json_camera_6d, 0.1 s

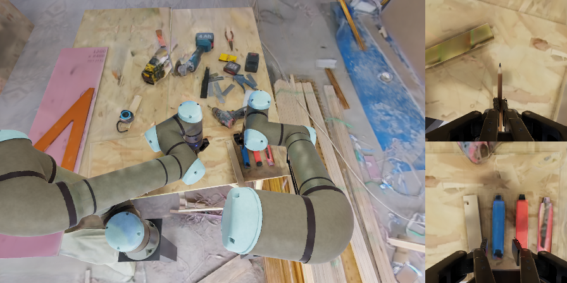R 155 18 1066, 0 50 87, 99 -11 7, 40. L -75 57 1022, 0 49 87, 92 -35 20, 6. Camera 1036, 0 -49 -87
{"right": {"position": [0.155, 0.018, 1.066], "rotation": [-0.131, -0.859, 0.495, 0.991, -0.112, 0.068], "gripper": 0.040}, "left": {"position": [-0.075, 0.057, 1.022], "rotation": [-0.402, -0.799, 0.447, 0.916, -0.350, 0.197], "gripper": 0.006}}

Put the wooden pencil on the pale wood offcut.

{"right": {"position": [0.155, 0.018, 1.066], "rotation": [-0.132, -0.859, 0.495, 0.991, -0.113, 0.069], "gripper": 0.041}, "left": {"position": [-0.074, 0.056, 1.022], "rotation": [-0.402, -0.801, 0.445, 0.916, -0.349, 0.199], "gripper": 0.000}}
